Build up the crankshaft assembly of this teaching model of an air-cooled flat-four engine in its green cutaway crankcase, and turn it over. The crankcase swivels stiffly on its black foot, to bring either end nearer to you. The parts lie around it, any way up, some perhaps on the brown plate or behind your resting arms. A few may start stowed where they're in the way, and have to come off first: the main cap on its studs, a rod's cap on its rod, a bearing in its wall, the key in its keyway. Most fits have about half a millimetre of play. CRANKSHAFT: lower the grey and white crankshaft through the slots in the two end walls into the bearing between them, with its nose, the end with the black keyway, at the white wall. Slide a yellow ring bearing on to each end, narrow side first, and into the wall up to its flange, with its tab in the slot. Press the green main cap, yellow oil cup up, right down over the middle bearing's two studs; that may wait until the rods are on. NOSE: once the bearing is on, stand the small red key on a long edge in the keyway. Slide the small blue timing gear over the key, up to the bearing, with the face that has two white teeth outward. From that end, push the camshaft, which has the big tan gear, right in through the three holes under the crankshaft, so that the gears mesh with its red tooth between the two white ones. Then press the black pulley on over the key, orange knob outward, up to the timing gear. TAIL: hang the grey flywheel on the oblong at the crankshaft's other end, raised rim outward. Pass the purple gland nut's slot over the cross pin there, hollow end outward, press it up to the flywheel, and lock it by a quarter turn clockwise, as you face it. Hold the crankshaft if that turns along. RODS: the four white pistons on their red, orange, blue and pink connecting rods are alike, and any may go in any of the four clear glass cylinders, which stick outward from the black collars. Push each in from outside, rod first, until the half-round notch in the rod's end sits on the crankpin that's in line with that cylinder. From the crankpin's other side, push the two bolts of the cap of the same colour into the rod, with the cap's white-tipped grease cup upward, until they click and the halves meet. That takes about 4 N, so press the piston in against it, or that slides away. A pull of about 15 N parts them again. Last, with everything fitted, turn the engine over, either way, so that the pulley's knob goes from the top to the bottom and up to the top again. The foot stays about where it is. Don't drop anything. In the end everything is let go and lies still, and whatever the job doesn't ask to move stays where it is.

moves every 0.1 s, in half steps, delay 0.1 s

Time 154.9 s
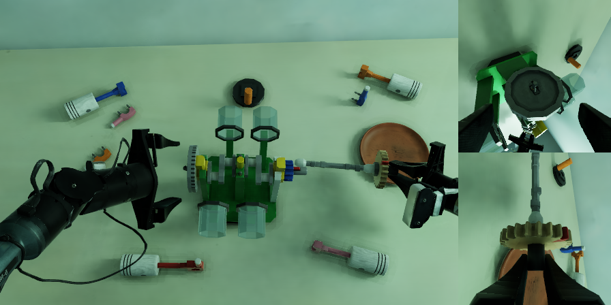C563 R581697339444552564504425566018 L477676328553571547498445584096

R473512478497490508490
R471512478497492507490
R473510482497492507490
R475508481497492507490
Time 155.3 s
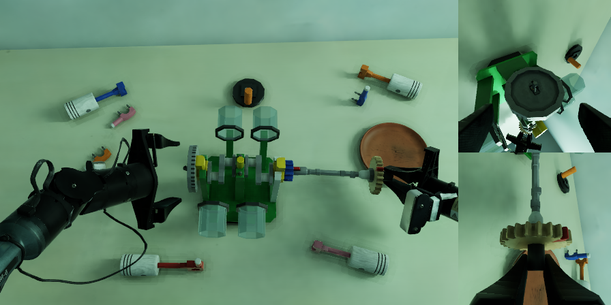C563 R579698336440552561503425566018 L477676328553571547498445584096

R476506485497494507490
R475508483497494507490
R478508485497494507490
R484504488497496507490
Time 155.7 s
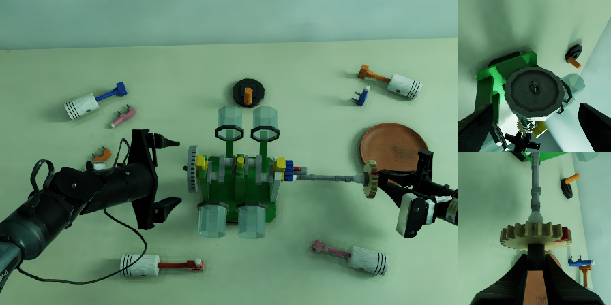C563 R576699335438552559502425567018 L477676328553571547498445584096

R488502490497498507490
R489500492497498507490
R489500492497498507490
R491500491497498507490
R491502491
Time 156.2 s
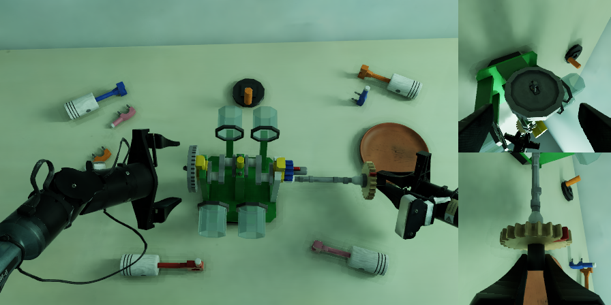C563 R576699334437551559502426567018 L477676328553571547498445584096

R495502495
hold
hold
hold
